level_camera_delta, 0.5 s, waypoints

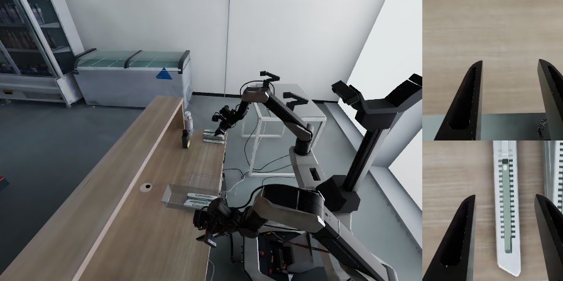R 33 779 1051, -64 76 11, 19 2 98, 35. L -42 728 340, -70 70 12, 17 0 99, 33. Camera 864, 0 62 78, 100 0 0

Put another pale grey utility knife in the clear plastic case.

R520566502501498497501 L500500500500500500501
